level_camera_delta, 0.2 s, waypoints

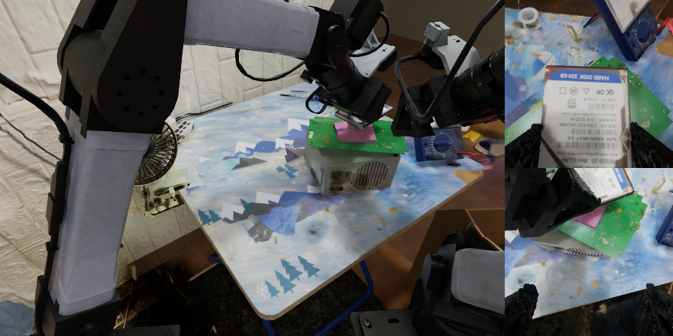R 252 259 402, -19 81 56, 95 2 30, 87. L 199 298 521, 54 71 45, 64 0 -77, 67. Camera 461, -2 64 76, 100 4 0

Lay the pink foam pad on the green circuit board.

R500500500500500500501 L498502502500500500489
